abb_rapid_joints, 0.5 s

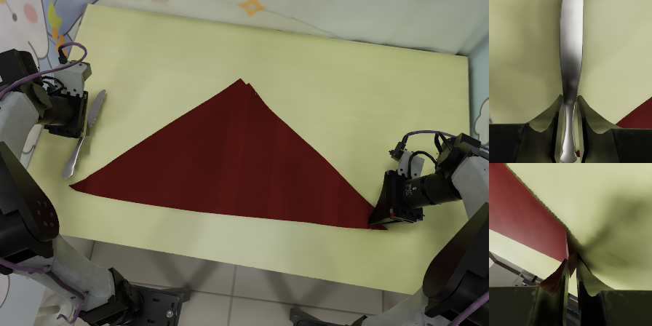R joints -20 115 71 -60 -23 -25, 266 -259 16, -6 45 -89, 4 -89 -45, 8. L joints 33 111 75 -35 14 33, 348 421 35, 39 -2 -92, -5 -100 1, 15. Camera 88 -3 802, 30 6 -95, 18 -98 0
T_ROB_R: MoveAbsJ [-19.9,114.6,71.2,-59.8,-23.5,-25.4], vmax, fine, tool0;
T_ROB_R: g_MoveTo 8.4;
T_ROB_L: MoveAbsJ [32.9,110.8,75.3,-35.2,13.6,33.3], vmax, fine, tool0;
T_ROB_L: g_MoveTo 14.8;

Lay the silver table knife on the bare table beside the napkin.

T_ROB_R: MoveAbsJ [-20.4,114.5,71.3,-58.7,-23.2,-25.4], vmax, fine, tool0;
T_ROB_R: g_MoveTo 0.0;
T_ROB_L: MoveAbsJ [30.3,111.7,80.5,-38.8,13.1,29.3], vmax, fine, tool0;
T_ROB_L: g_MoveTo 0.0;
